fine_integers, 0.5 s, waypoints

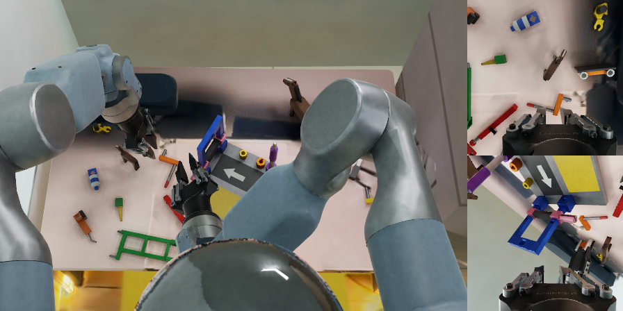R 506 44 164, 90 11 -41, -32 80 -50, 24. L 579 115 73, -6 -21 -98, 98 -21 -1, 24. Camera 5 8 1215, 43 -5 -90, -11 -99 0
50599,4374,16443,-6858,18888,-2982,2425,57908,11495,7282,23367,18822,-2657,2350

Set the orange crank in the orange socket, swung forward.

50622,4573,18443,-9955,15464,-3094,2468,59360,10120,5682,25754,16107,-2287,2482
